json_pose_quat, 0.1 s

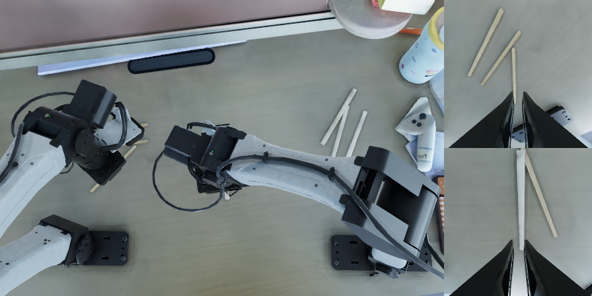R 143 17 36, 2 4 -100, 16 -99 -4, 19. L 168 250 64, 1 -1 -100, -66 -75 0, 16. Camera 1 -1 856, 25 2 -97, 2 -100 -2
{"right": {"position": [0.143, 0.017, 0.036], "rotation": [0.018, -0.996, -0.081, -0.010], "gripper": 0.019}, "left": {"position": [0.168, 0.250, 0.064], "rotation": [0.004, 0.936, -0.353, 0.009], "gripper": 0.016}}

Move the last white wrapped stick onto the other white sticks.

{"right": {"position": [0.138, 0.011, 0.024], "rotation": [0.005, -0.996, -0.090, -0.003]}, "left": {"position": [0.173, 0.247, 0.073], "rotation": [0.006, 0.935, -0.353, 0.022], "gripper": 0.015}}
